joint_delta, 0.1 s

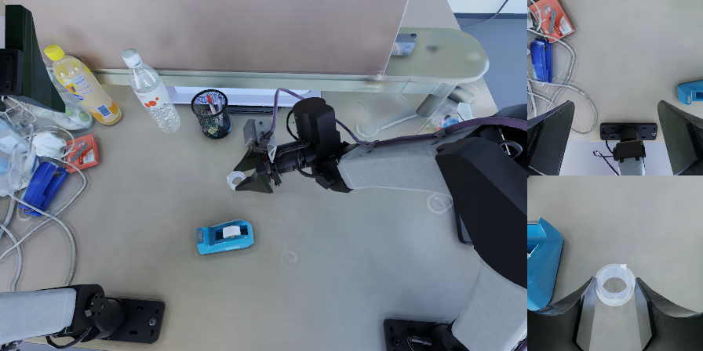R joints 37 119 61 32 -63 -23, 284 84 64, -20 96 -20, 98 21 0, 39. L joints 11 86 110 -87 5 9, 276 355 295, 45 0 -90, 1 -100 1, 87. Camera 54 2 543, 45 5 -89, 7 -100 -3

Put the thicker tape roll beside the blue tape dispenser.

R526543519511494503461
